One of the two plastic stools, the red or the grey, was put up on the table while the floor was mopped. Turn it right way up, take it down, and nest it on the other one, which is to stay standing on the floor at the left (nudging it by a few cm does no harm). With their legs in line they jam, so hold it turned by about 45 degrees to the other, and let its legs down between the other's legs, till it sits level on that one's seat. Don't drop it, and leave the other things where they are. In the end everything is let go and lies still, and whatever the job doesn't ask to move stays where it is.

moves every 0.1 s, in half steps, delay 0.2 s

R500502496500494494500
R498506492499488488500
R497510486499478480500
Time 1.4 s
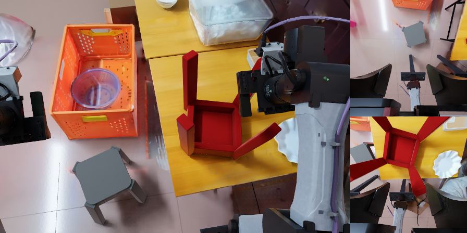C561 R557636334496587550599496515087 L420641312496589545598494520087

R497510480498470474500
R501504476500464468500
R504498474504462464500
R504496472504460464500
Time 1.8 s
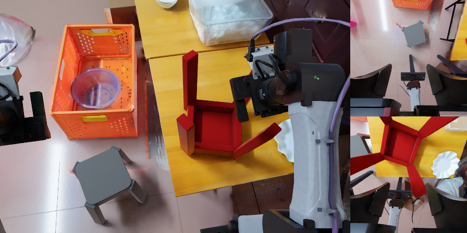C561 R556640332498589545595488528087 L420641312496589545598494520087

R506498472504460462500
R508498473504460462500
R510500475504460462500
R513498477504460462500
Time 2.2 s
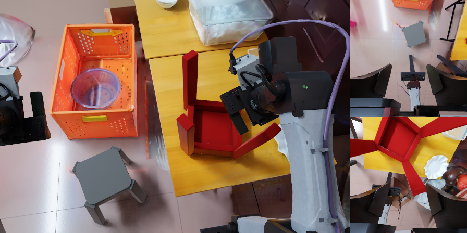C561 R556642328504590544584474547087 L420641312496589545598494520087

R513496479504460462500
R511496481504460462500
R511496481504460460500
R513498481504460460500
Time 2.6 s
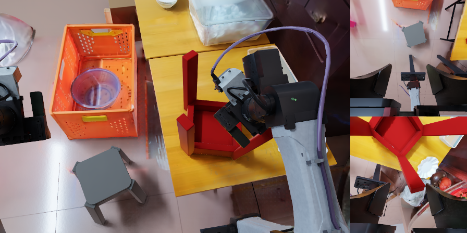C561 R556643324510589544567462563087 L420641312496589545598494520087

R513498481504460460500
R515498483502462462500
R515496485502462462500
R515498487502462462500
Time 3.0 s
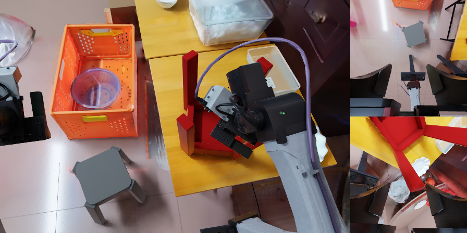C561 R556646321516588545545453576087 L420641312496589545598494520087

R513500485502462460500
R513504487502462460500
R513506489502462460500
R516512493502464460500
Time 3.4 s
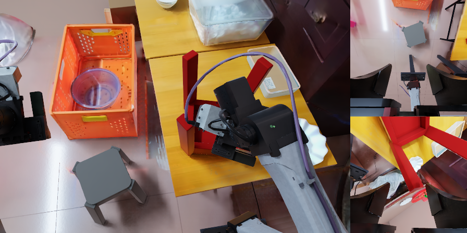C561 R556648319522586546520450584087 L420641312496589545598494520087

R514516495499464458500
R512524497499466458500
R512528501499466456500
R510534505499468456500
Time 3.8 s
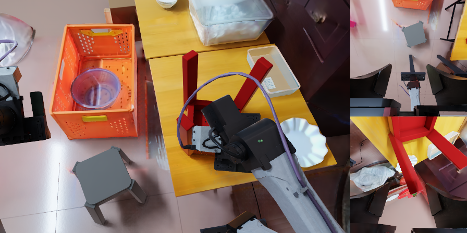C561 R557653317528583548494452587087 L420641312496589545598494520087

R510536507499470456500
R509540509499470456500
R509542509501470456500
R509540509501472458500
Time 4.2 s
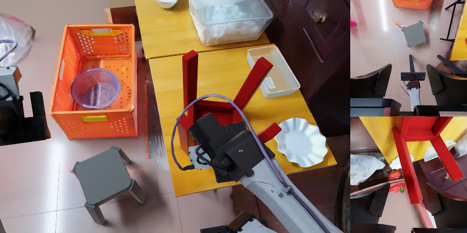C561 R558663317537579549470461587087 L420641312496589545598494520087

R507534510504472460500
R505514510504480472500
R505510510504482474500
R506510508504484474500
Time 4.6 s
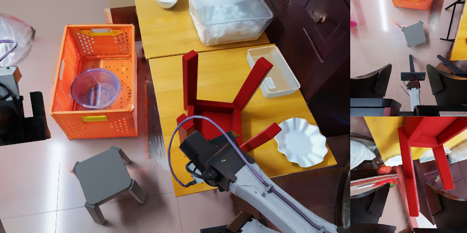C561 R558672317544574552452471583087 L420641312496589545598494520087

R508514503502486474500
R508510502500488474500
R506506504501488478500
R506508502501488478500
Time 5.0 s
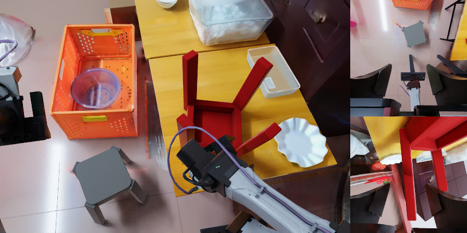C561 R558675318546570555445474579087 L420641312496589545598494520087

R506504502501492480500
R506502502501492480500
R506504502501492480500
R508502500499492482500
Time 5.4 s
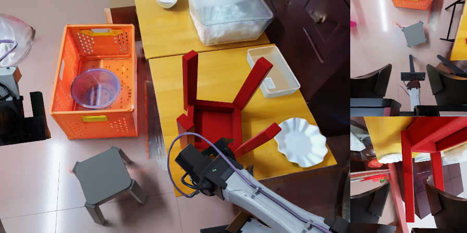C561 R558678318548567556440478577087 L420641312496589545598494520087

R508500500499492482500
R508498500501494484500
R508498500501494484500
R508494500499496486500
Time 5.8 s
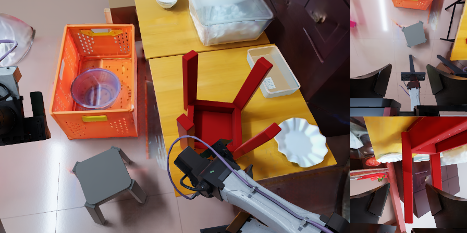C561 R558679318548566557438480576087 L420641312496589545598494520087

R508492500499496488500
R508492500499496488500
R508492500501498488500
R508490498501498488500
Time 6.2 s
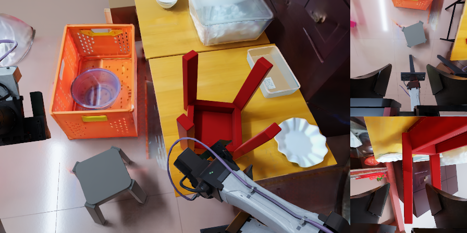C561 R558680318549566558437481575087 L420641312496589545598494520087

R510492497499498488500
R510492497499498488500
R510492497499498488500
R510492497499498488500
R510492497499498488500
R510492497499498488500
R510492497499498488500
R510492497499498488500
R510492497499498490500
R508494496500498492500
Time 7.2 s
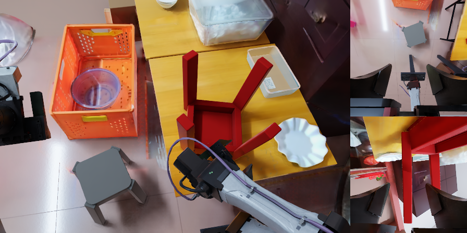C561 R558679318549565558436481575087 L420641312496589545598494520087

R506498496498500494500
R506498496498500494500
R506498494
R506498494
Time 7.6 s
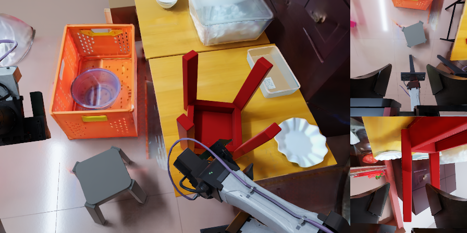C561 R558679318550563559435482574087 L420641312496589545598494520087

R506498494
R506498496
R506500496
R506498496
R506498494
R512506501496500498500
R516512507
R523524519494498504500
R524530531497498510500
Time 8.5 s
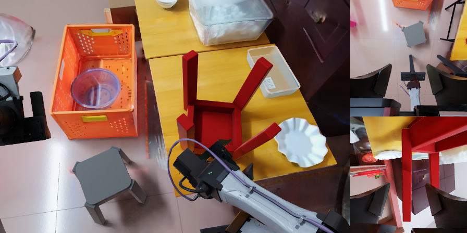C561 R559680319551563558434485574087 L420641312496589545598494520087

R523536541499496514500
R515540549501494514500
R509540550503490514500
R503536550505490514500
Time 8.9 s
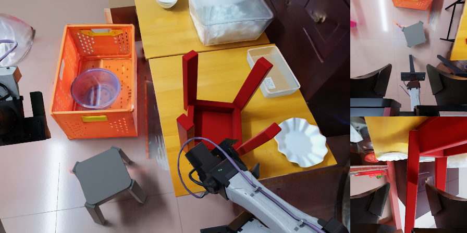C561 R566685321554565554437488577087 L420641312496589545598494520087

R497530548505490512500
R495524546505490512500
R494520540507492512500
R496518534507494510500
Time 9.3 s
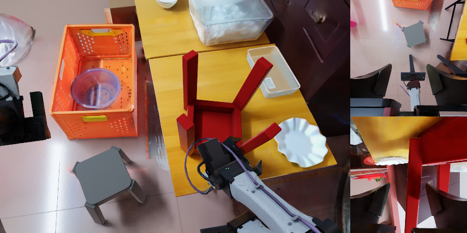C561 R570691326552566554436488576087 L420641312496589545598494520087

R494514528507494510500
R492510525505494510500
R491504519507496510460
R491502515505496510460
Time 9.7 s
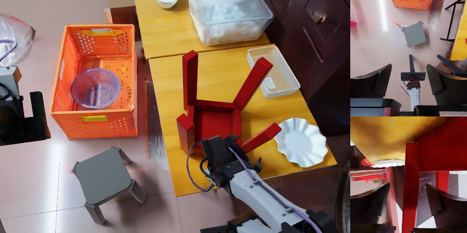C561 R571693329551566555435488575087 L420641312496589545598494520087

R491504513505498510460
R493504510503498510460
R493504508505498510460
R496506504500500508472
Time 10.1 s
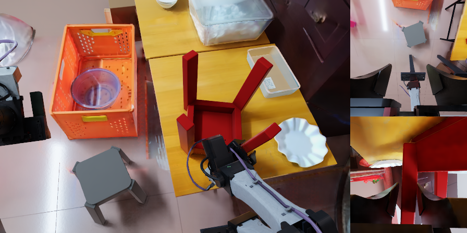C561 R570693330550566556434486574029 L420641312496589545598494520087

R496506504500500508472
R496506504500498508472
R494474498500500508490
R494444492500498508490
R491420479502500508490
R490402469504500506490
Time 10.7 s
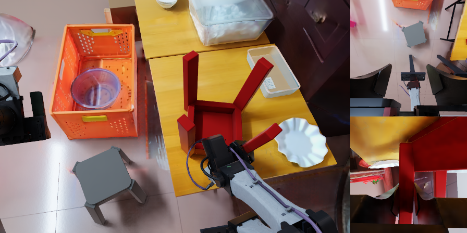C561 R570692329549567555435486574029 L420641312496589545598494520087

R489418483510502507490
R494434498517506509490
R497448512521508511490
R495450518523508511490
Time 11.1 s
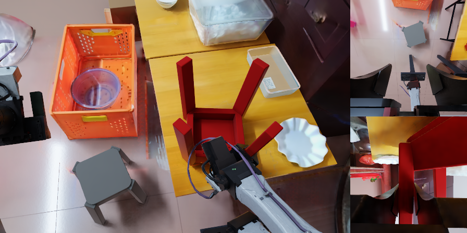C561 R569686323549571551432495573029 L420641312496589545598494520087

R495450520525508510490
R495450520525508510490
R495450520525508510490
R495450522525506510490
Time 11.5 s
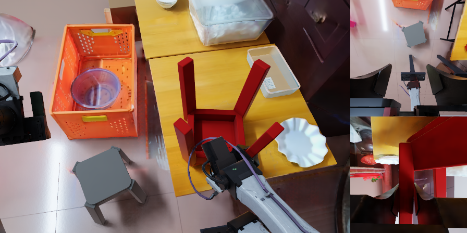C561 R570686322549571551432495573029 L420641312496589545598494520087

R495450522525506510490
R495450522525506510490
R493450522525506510490
R493450522525506510490
R493450522525506510490
R493450522525506510490
R493450522525506510490
R494452524525506510490
R492458527527506510490
